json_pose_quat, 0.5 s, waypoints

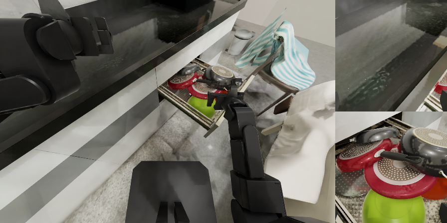R 549 -224 -75, 91 2 -41, 3 -100 0, 99. L 539 230 181, 94 4 -34, 3 -100 -2, 99. Base. Camera 219 23 323, 50 0 -87, 0 -100 0
{"right": {"position": [0.549, -0.224, -0.075], "rotation": [0.007, -0.839, -0.011, -0.545], "gripper": 0.099}, "left": {"position": [0.539, 0.230, 0.181], "rotation": [0.018, -0.819, -0.006, -0.573], "gripper": 0.099}, "base": [0.000, 0.000, 0.000]}

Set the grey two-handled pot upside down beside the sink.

{"base": [0.022, -0.013, -0.028]}
